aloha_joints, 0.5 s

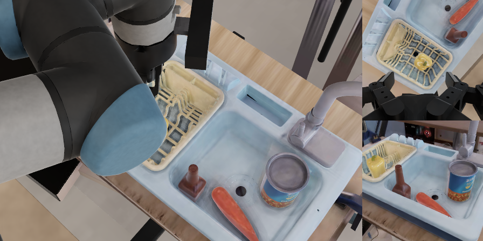R joints -200 -110 128 -109 -90 37, 358 14 199, 1 0 -100, -84 -55 -1, 85. Camera 100 -256 813, 35 30 -89, 64 -77 0
[-3.487, -1.915, 2.228, -1.894, -1.567, 0.645, 1.00]

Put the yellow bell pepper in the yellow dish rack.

done
